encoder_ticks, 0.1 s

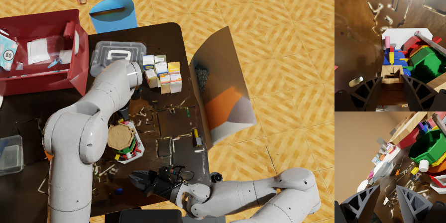R joints -34 -38 -29 -130 88 -30 -7, 220 98 188, 36 92 -15, 57 -35 -74, 27. L joints -38 -98 82 -75 -100 39 -52, 461 175 211, -11 24 -96, -90 -43 -1, 34. Camera 69 -40 1194, 38 2 -92, 1 -100 -1
1667,1611,1713,574,3048,1710,1964,27,1616,933,2979,1190,910,2494,1457,34

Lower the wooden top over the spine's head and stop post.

1667,1611,1713,574,3048,1710,1964,27,1619,934,2980,1192,910,2493,1458,0
